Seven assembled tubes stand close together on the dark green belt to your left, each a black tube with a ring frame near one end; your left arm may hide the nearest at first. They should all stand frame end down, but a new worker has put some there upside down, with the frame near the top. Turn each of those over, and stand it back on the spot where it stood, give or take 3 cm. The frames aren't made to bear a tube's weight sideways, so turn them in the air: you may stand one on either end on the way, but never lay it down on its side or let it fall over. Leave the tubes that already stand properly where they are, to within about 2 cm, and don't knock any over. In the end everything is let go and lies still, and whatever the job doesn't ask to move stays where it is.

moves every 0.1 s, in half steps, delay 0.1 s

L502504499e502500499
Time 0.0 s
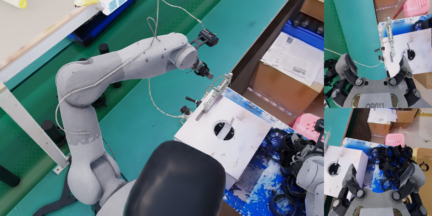C560 R627718347539558572587502451127e610726238 L533707421541581541567503426126e440643355

L503512498497496499500e510496496
L506524494494492499500e519492493
L505536492494488499500e526490489
L501546494494484499500e533488484
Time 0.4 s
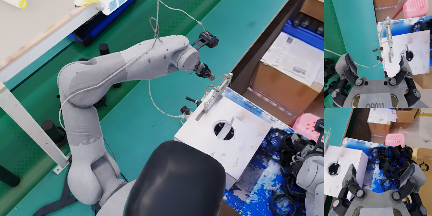C560 R627718347539558572587502451127e610726238 L535710420541582540570500429126e443642354

L496552500494480499500e539486480
L486556509496474500500e546484476
L473556517498468501500e551486473
L459552526501464502500e552486470
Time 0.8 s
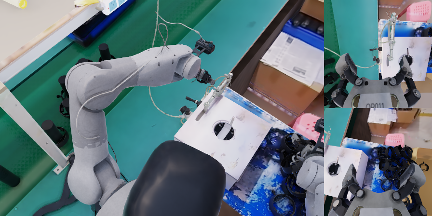C560 R627718347539558572587502451127e610726238 L534720420537583543581495442126e451639350

L444544535506458501500e554488466
L431534544511454503500e555490463
L417524548515454505500e555494463
L407510551518452505500e554496462
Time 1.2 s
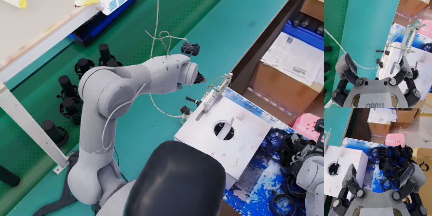C560 R627718347539558572587502451127e610726238 L523728427522580556595495469126e462637343

L399494549520452506500e551498461
L397482546525454506500e547500461
L397472539526458507500e543502463
L401466531523462507500e538504467
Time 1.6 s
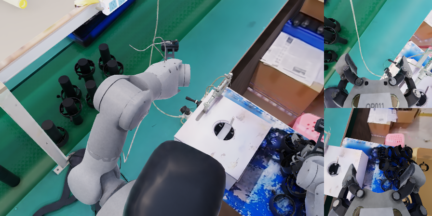C560 R627718347539558572587502451127e610726238 L504727437498571571600499503126e472637336

L413462524522466505500e531504471
L428464517519472504500e526504477
L447472510515480505500e519504481
L467482504509490504500e511502488
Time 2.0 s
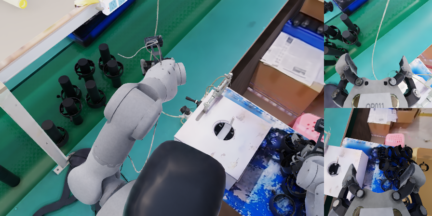C560 R627718347539558572587502451127e610726238 L488720441479560578597500526126e478638331

L487492501e504500495
L496496500
hold
hold
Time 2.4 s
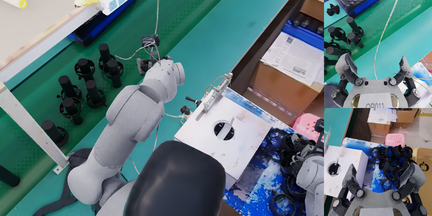C560 R627718347539558572587502451127e610726238 L485719441476557578596500529126e479638330

hold
L485504507
L472510515
L435528529498500501490
L410540540498500501490
L383552547497498499485e455508568
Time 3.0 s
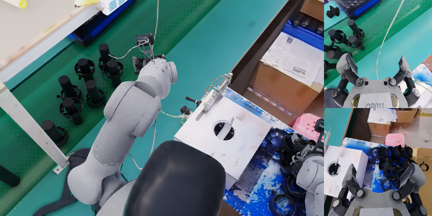C560 R627718347539558572587502451127e610726238 L477721446478557579596500527120e477638334

L378554550497500499490e450516574
L372556552497500499485
L376554554500500500490
L381550551500498500487
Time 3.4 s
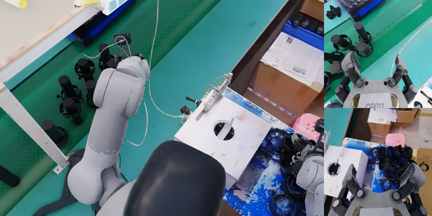C560 R627718347539558572587502451127e610726238 L454732457480557579597500525102e467642348

L389548546498498501491
L422532534500500500492
L447522521
L479508511
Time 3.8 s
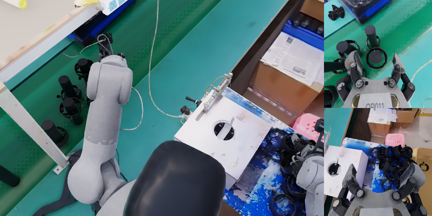C560 R627718347539558572587502451127e610726238 L436740465480558579597500525089e460648358

L490504504
hold
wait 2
L500514500
L502526499
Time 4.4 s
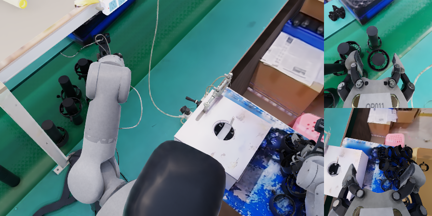C560 R627718347539558572587502451127e610726238 L434740466480557579597500525089e459649360

L505552497500500500493
L506572499500500500493
L505566497497500499494
L503546498
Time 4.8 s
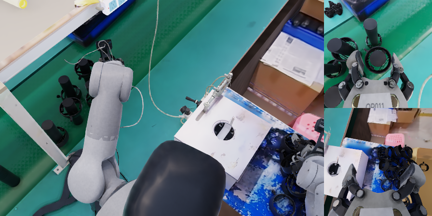C560 R627718347539558572587502451127e610726238 L434751466479557580597500525082e459654364

L503520501
L502508499
L503500501500500500460
L503500501500500500460
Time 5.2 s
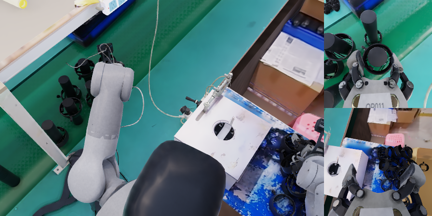C560 R627718347539558572587502451127e610726238 L434755465480557579597500525074e459657366

L501500502500500500460
L500500500500500500460
L500500500500500500460
L500500500500500500460
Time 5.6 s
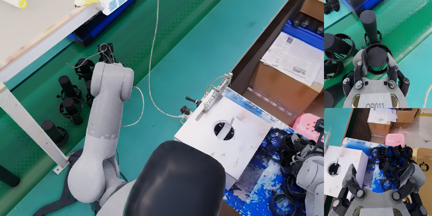C560 R627718347539558572587502451127e610726238 L435755466480557579597500525052e459657366

R484500505503496501500 L500482500
R469498510504492500500 L500464500
R431498525509480499500 L512422490501506502490
R399496535514470500500e500504496 L526392477501512502490
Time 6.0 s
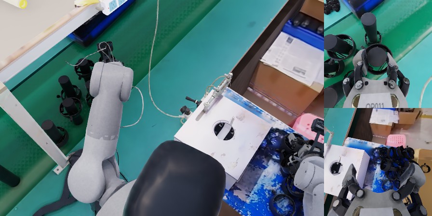C560 R622717349536556575589503455127e609727238 L435750465480558579597500524052e460653363

R377496542516464499500e497508499 L554386454504526500490
R375496541517464497500 L575396432504538500490
R363498546518462498500 L580406417502540499490
R362498544517462501500 L578406418502540499490
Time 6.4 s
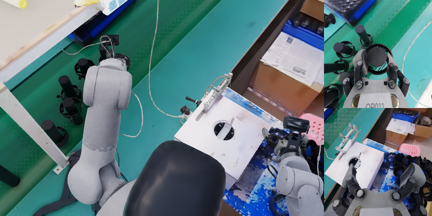C560 R598715358516545588598506479127e608730240 L448730454498558581600500502052e461639346

R364498543517460501500 L579404419502540499490
R364498543517460501500 L582404420502540499490
R364500543517462501500 L578408425503538498490
R363500546519462500500 L573412428503536498490
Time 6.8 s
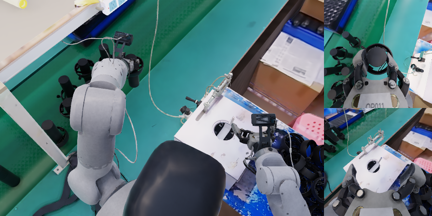C560 R570713367490532594599506508127e604737248 L466713437523559578596500472052e460629325

R367502548518462498500 L552436448503526501490
R369506551516462499500 L533456470503516501490
R372508556517462501500 L515480486502508499490
R376514562517462501500 L505490497
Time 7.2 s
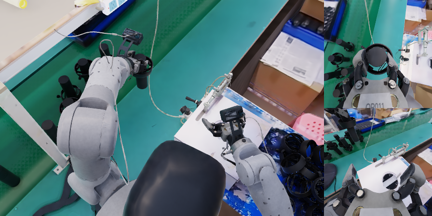C560 R542712377464519591593502536127e597742261 L476702428535558573590500456052e457627312

R382518567511468503489
R384520571506472506489
R384518575506474506483 L500496500
R387524580505476504488
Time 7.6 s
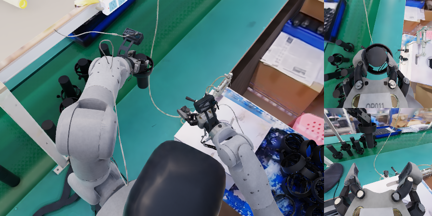C560 R517715391443509582582500557115e586743276 L476702427536557573590500456052e457627311

R391526582505476504483
R396528586504476507488
R407530585503478505485
R415530579504480502490
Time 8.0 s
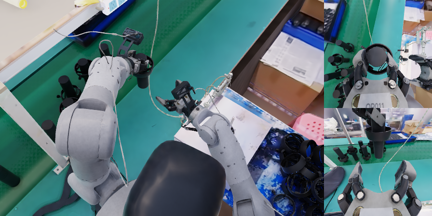C560 R494719407428503570570500572095e570738292 L476701427536557574590500456052e457627311

R444522557501488502491
R467518537500494500500
R488508519
R495504508
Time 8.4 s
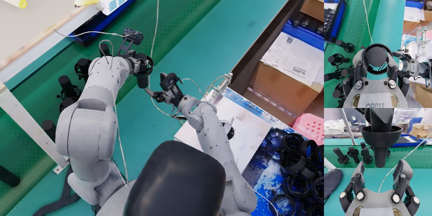C560 R484722417422500563563500578085e556730301 L476701427536557574590500456052e457627311

hold
hold
hold
L512500493500506500490
L521500484500514500490
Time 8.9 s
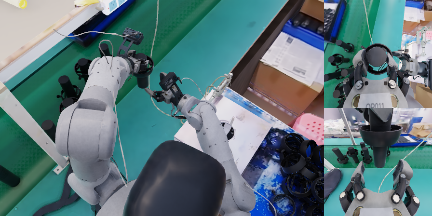C560 R483723417423500563563500577084e555729301 L476701427537557573589500455052e456627311

L542500469500526500490
L556500458500534500490
L547500466499528498490
L533500477499520498490
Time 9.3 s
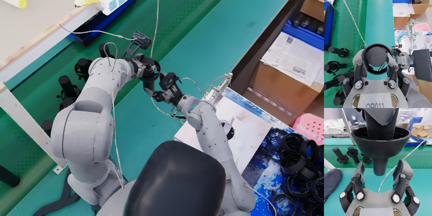C560 R483723417422500563563500578084e555729301 L485701421549557565579501439052e455626310

L517500489499510498490
Re507492500 L508500497
R500500500500500500460e508490502
R504504502499500498460
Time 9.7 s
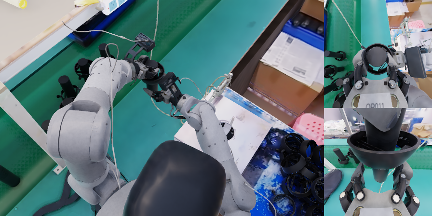C560 R482722417422500563563500578078e555729302 L487701418554557562575500434052e453626310

R504502502498500501460
R500500500499500503460
R497498499501500502460
R499498498500500500460
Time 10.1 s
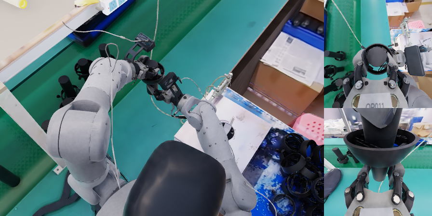C560 R483723418422500563563500578050e555728302 L487701418554557562575500434052e453626310

R499498498500500500460
hold
hold
hold
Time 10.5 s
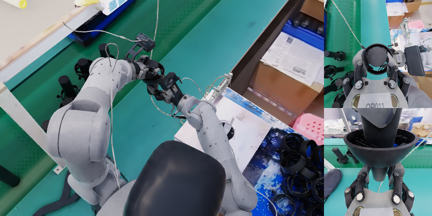C560 R484723418423500563563500577049e556728302 L488701418554557562575500434052e453626310

hold
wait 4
L500498500500500500523
L500498500500500500523
L499500498501500502519
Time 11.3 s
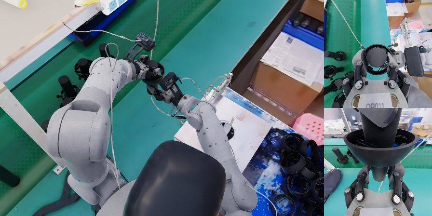C560 R483723417422500563563500578049e556728302 L488701419554557562575500434063e453626310

R505502504 L496502498
R505502504 L494490494
L493476493
R500498500466500528490 L491466494
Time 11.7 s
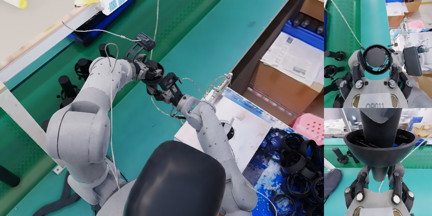C560 R483723417422500563563500578049e555729302 L488700418554558561575500434074e453626309

R500498500430500558490 L491464494
R501498502419500567490 L493478497
R503500501419500567490e483514499 L497490502
R503498501419500567490e486512497 L498500501
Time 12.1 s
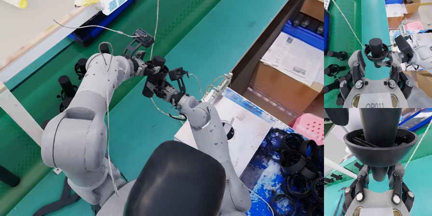C560 R483723417422500563551559563049e551732301 L487695417554557562575500434074e452626305

R500504500420500564490
R497500499421500566490
R498498497421500566490 Le488500500
R499496498419500567490 Le488500500
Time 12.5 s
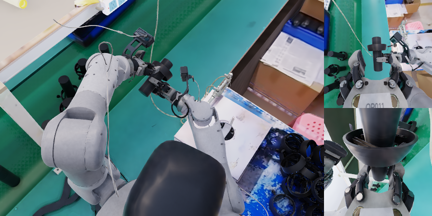C560 R483724418423502563511599512049e547734301 L487695417554557562575501434074e452626305

R499494498420500569490
R499494498420500569490e492506498 L503516505
R499500498421500566490 L508532509
R498502497423498562490 L510544512498500501506
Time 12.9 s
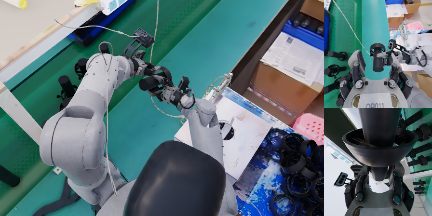C560 R484723418423500563462580453049e544736300 L487696418554557562575501434074e451626307

R498500497423498565490 L512544511498500501506
R496498498421500566490 L506528506
R496500498415498568490 L503512501
R495500496445498544490
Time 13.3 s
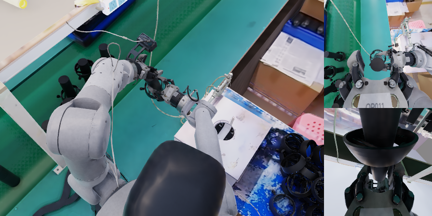C560 R484723418423500564438522425049e543737300 L489703419554557562575501434079e453626312

R495500496475498520490
R498496497496500505490
R499496498
hold
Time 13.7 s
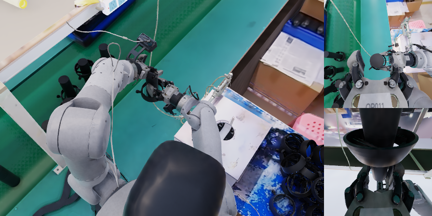C560 R483724417422501563437500422049e543737300 L489703419554558562575501434079e453626312

hold
hold
L497508499
L496518498
L491542494
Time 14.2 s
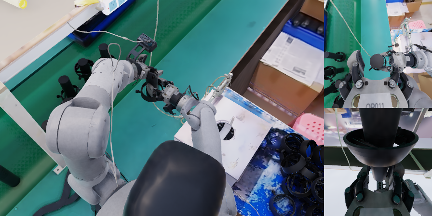C560 R483723417422501563437500422049e543738300 L489703419554557562575501434079e452626313

L489560493
L490554492
L491538494
L495518496
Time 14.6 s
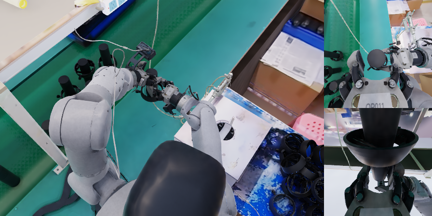C560 R483723417422501563437500422049e543738300 L488712418554557562575501434079e453627317

L496508498
L498502501499500498460
L498502501500500500460
L498502501500500500460
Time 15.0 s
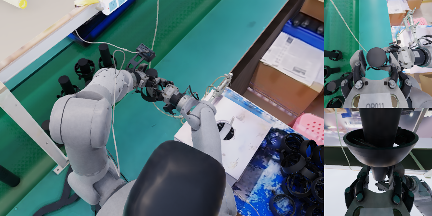C560 R483723417422501563437500422049e543738300 L487714418554557562575500434059e453627318

L497502499500500500460
L497502499500500500460
L497502499498500501460
R500500500500500500535
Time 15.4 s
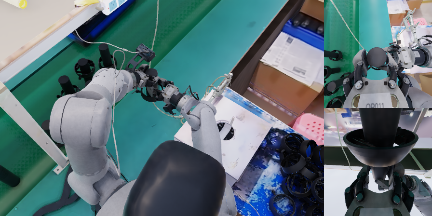C560 R483723417422500563437500422049e543738300 L487714418554557562575500434052e453627318

R500500500500500500535
R500502500500500500530
R500504500500500500510e513496501 L503496501
R500504500e518494503 L489492512502494499490
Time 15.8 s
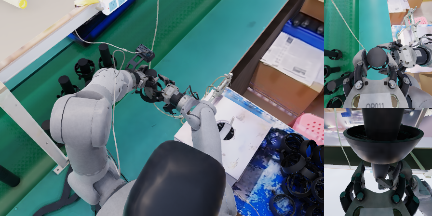C560 R483722417422499563437499422082e543738300 L487714418554558561575500434052e453627318

R501508502 L474490523502488499490
R500502500 L442490551500472500490
L416494569500458500490
Re523488502 L410520578501446502490
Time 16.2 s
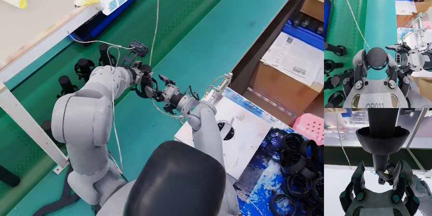C560 R483723417423500563437500423083e545737300 L478713425545558569584500446052e454627320

Re528486504 L414548578501438502490
R503508501 L423570572498438501490
L427572572498438501490
R500500500530500476500 L430574572498438501490
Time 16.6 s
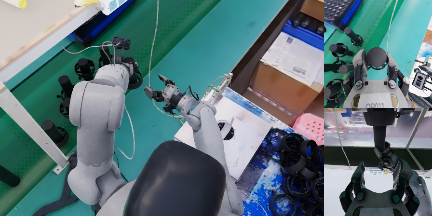C560 R483723417422500563437500422083e548735300 L459722441508557582599500490052e460632332

R500500500561500450500 L431572574498438501490
R502506499570498439500e543460508 L433572573498438501490
R502506499570498439500e539458509 L434570572500440500490
R504510500571500436500 L453574558500458500490
